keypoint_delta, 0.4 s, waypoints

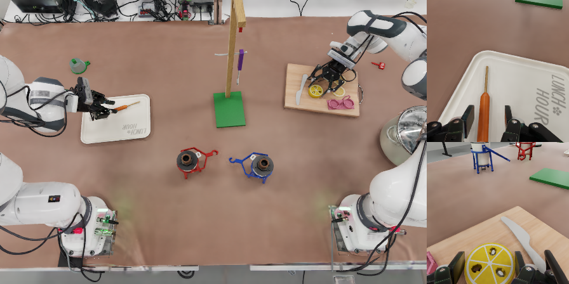R 458 1006 632, -59 53 -61, -72 0 70, 65. L -454 989 542, 66 71 25, 37 -2 -93, 40. Camera 1045, -1 93 36, 100 1 0

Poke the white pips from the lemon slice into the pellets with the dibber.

R499501500472500528530500471 L509525513501502501496500509
